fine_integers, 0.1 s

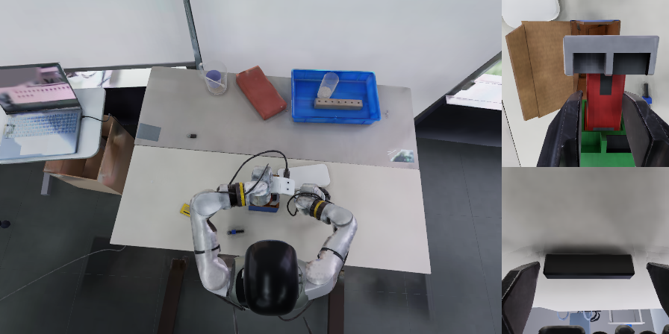R 247 -244 17, -18 -55 -82, 95 -30 -1, 81. L 259 -4 188, -1 -13 -99, -100 6 0, 26. Camera 43 50 1084, 32 0 -95, 3 -100 1
24667,-24383,1683,21754,15982,-6988,8051,25871,-400,18843,20902,-22139,1275,2589

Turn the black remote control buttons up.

24578,-24427,1814,22171,16321,-6310,8120,26005,-808,18599,20483,-21728,1706,0
